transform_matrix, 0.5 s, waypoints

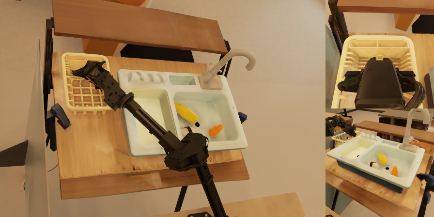R 483 302 29, 64 2 -77, 4 -100 1, 14. Camera -12 501 780, 41 -44 -80, -18 -90 40
matrix: 0.771 0.037 0.635 0.483 0.034 -0.999 0.018 0.302 0.636 0.008 -0.772 0.029; gripper: 0.014

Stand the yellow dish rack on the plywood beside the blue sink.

matrix: 0.758 0.023 0.651 0.491 0.015 -1.000 0.019 0.298 0.652 -0.005 -0.759 0.021; gripper: 0.000
